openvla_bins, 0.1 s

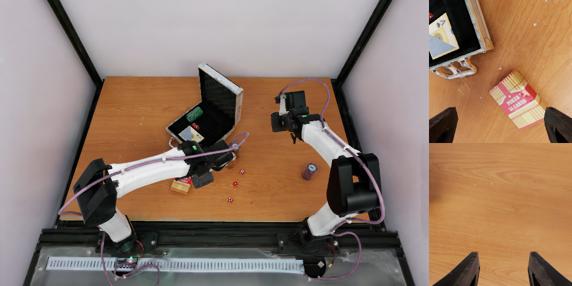R 243 -88 1007, -9 -14 99, 99 -14 7, 39. L -60 83 919, -10 8 99, 39 92 -3, 72. Camera 952, -1 -52 -85

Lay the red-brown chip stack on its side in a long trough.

136 126 128 127 130 131 115 133 128 130 127 128 142 206
